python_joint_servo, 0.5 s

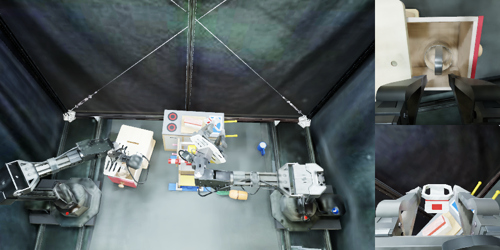R joints -3 14 -8 -73 103 -37, 220 -106 351, 92 -30 -24, -39 -66 -64, 47. L joints 36 -18 43 1 64 48, 145 290 117, 0 0 -100, -97 23 0, 29. Camera -214 14 1245, 44 -1 -90, 2 -100 2
right.servo_j([-0.053, 0.250, -0.137, -1.279, 1.805, -0.654])
right.gripper.move(0.047)
left.servo_j([0.629, -0.316, 0.748, 0.012, 1.116, 0.846])
left.gripper.move(0.029)

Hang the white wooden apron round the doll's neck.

right.servo_j([0.037, 0.319, -0.100, -1.406, 1.760, -0.920])
right.gripper.move(0.002)
left.servo_j([0.630, -0.316, 0.746, 0.012, 1.116, 0.846])
left.gripper.move(0.028)
